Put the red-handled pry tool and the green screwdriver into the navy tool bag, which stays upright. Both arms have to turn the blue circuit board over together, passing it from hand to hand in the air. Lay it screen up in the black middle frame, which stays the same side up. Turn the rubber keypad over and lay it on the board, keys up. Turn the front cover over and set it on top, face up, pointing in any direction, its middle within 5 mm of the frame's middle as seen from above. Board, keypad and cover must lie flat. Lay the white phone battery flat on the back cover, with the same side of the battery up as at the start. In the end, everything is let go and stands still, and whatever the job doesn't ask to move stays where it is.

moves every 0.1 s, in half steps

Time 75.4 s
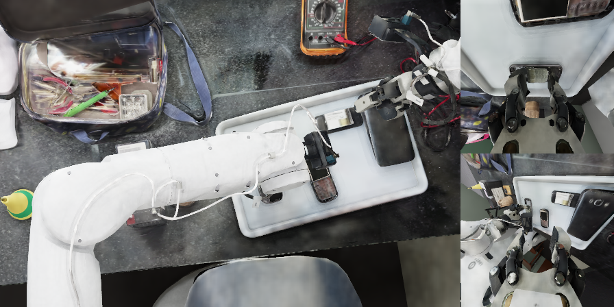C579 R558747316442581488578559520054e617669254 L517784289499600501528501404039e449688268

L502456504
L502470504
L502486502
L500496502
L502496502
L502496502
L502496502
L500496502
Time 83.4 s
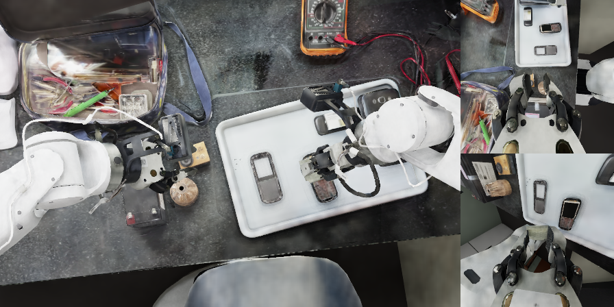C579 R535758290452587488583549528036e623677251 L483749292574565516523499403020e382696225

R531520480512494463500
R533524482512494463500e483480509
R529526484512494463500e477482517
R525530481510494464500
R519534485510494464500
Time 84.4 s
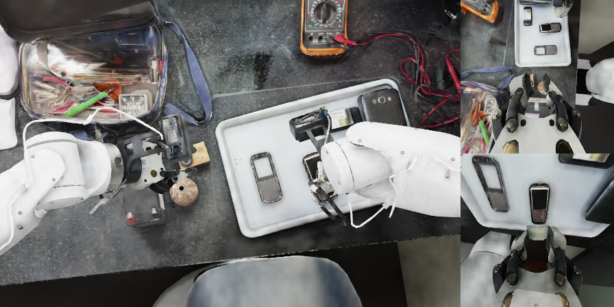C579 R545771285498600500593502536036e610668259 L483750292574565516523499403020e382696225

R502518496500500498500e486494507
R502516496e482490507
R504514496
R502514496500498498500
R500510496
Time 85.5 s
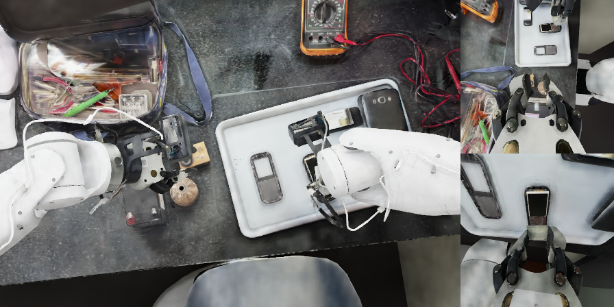C579 R546780285499600501593501536036e607670263 L483750292574565516523499403020e382696225

R502542498
R500524498
R500512498
R498502500500498500514e486488503
R498500500500498500508e484484503
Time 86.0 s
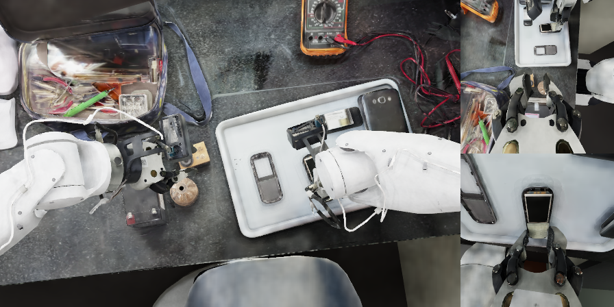C579 R546784285499600500593501537042e605672265 L483750292574565516523499403020e383696226

R502498504500500498509
hold
R500476502 L518512507497500514500
R500454500500500504500 L537526512493498528500
R509442519497502516511 L551528515492500532500
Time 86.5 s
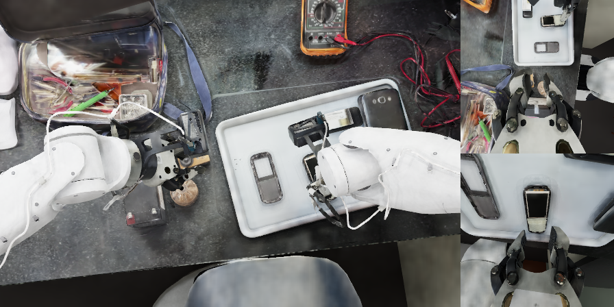C579 R547779285497600499593503537049e607669262 L487753293565575515524498403020e387695233

R518442533495506524511 L549528517494500532500
R525446549495510526507 L547530519494500534500
R523450551495508524500 L547530517492500534500
R523452555495508524500 L547528517492500532500e584498577
R519448557493508528500 L545530518492500532500e590502569
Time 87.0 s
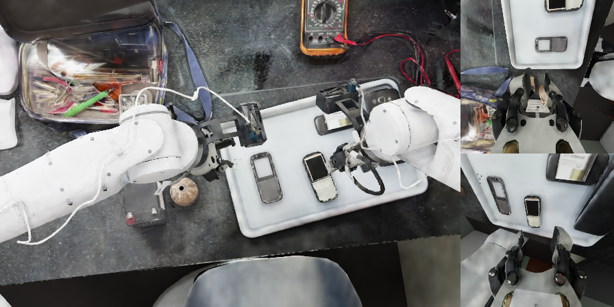C579 R551766296475597493591526532058e618670253 L498761297540591509525499403020e405692253

R512466537495508518500 L531516512495500518500
R510466539497508516500 L529518512497500518500
R508456542495506522500 L531528518495496528500
R510464541497506518500e514520497 L532520510495500520500
R510466537495506518500e512522501 L527522511497500520500
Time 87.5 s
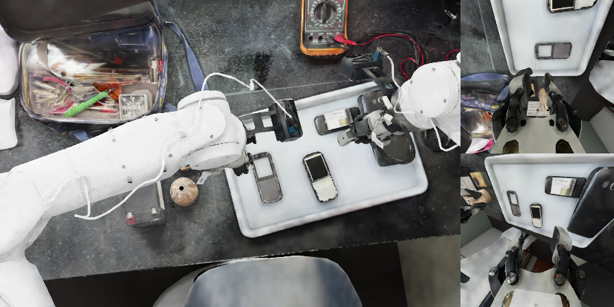C579 R554757305460591490587541526058e622673251 L506767299522598505526499403020e423691263

R508456542493504524500 L525532515495498526500
R508466540497506518500 L528524507495500520500
R506472534497506516500 L517524511497498516500
R504470528495504516500 L511528511497498518500e564486509
R508468534497504516500 L514530505495498518500e568484508
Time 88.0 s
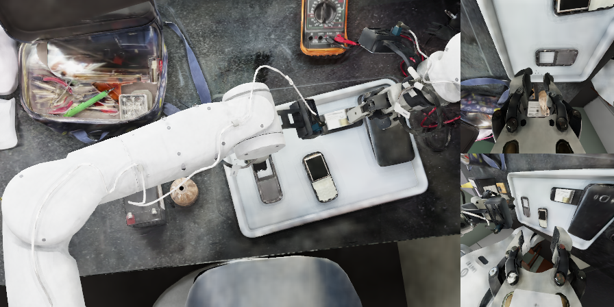C579 R556749313446583488580556521058e622676252 L511774301504600500527499404020e439691267

R505476524497502512500 L507520510499500514500
R501488514498502506500 L506518508500500506500
R498496506 L506520504
R496498502 L504520502e516492501
R496496500 L504518502e516488499
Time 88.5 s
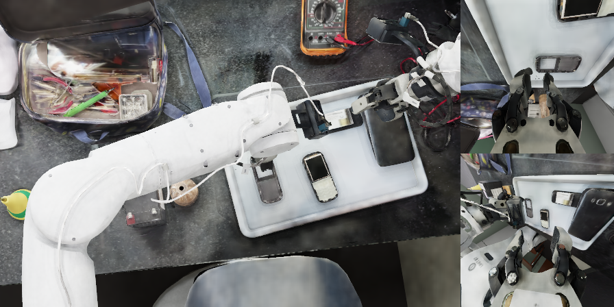C579 R557747315442581488579559519058e622677253 L513778301501600500527499404020e446690268

R496496500 L500514506
L502514506
L504516502
L502512500
Re494488502 L500506500e506492498
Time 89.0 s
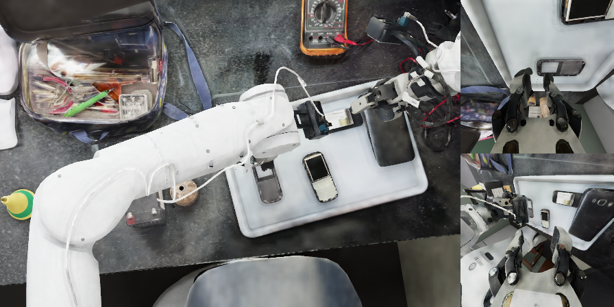C579 R556747315442580488578559519058e621677253 L513781302500600500527500404020e448690268

Re494488502 Le506490498
L498500504
hold
hold
hold
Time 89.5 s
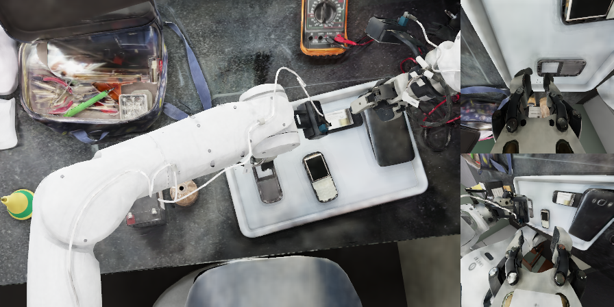C579 R557747315442581488578559519058e621675253 L513781302500600500527500404020e449689268

hold
hold
hold
hold
L500506500
L500512500
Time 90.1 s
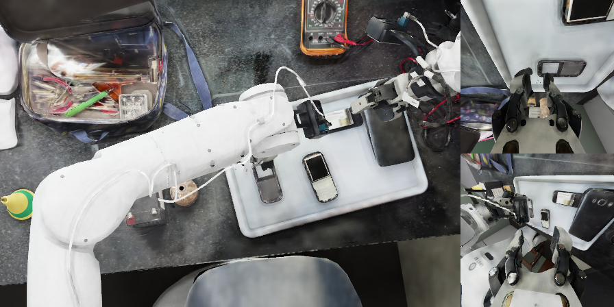C579 R557747315442581488578559519058e621675253 L513782302500600500527500404020e449689268

L500514498
L500514496
L500516496
L500514498
L500514498
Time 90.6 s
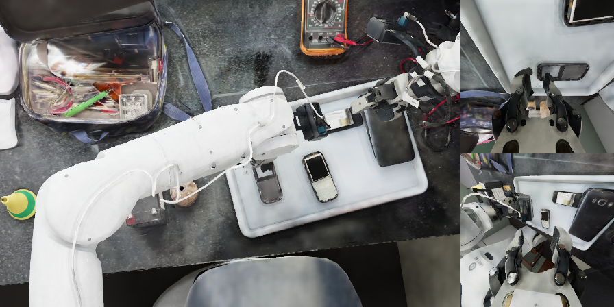C579 R556747315442581488578559519058e621675253 L513785302500600500527500404020e450691268

L500516500
L500514498e508498500
L500510498e508496500
hold
L498502500
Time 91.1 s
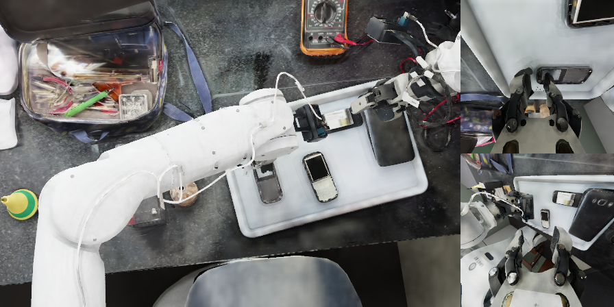C579 R556747315442581488578559519058e621675253 L513787302500600500527500404020e451691268

L500502500
L500504500
hold
L500504498
L500506498
L500506498
L500500500
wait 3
L500500500500500500494
